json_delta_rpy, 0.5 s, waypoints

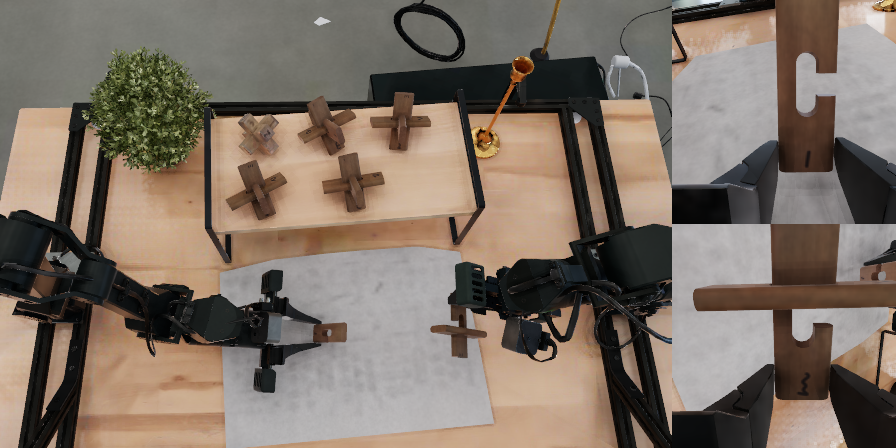R -32 -166 144, 4 60 -80, 3 80 60, 28. L -59 49 47, -2 -93 -36, -99 6 -11, 28. Camera -201 26 926, 35 -2 -94, -2 -100 1

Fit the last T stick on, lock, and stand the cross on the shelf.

{"right": {"position": {"x": 0.0, "y": 0.1, "z": 0.2}, "rotation": {"roll": 0.0, "pitch": 0.0, "yaw": -0.1}, "grip": 0.00}, "left": {"position": {"x": -6.1, "y": -111.0, "z": 53.4}, "rotation": {"roll": -24.6, "pitch": 5.6, "yaw": 1.1}, "grip": 0.00}}
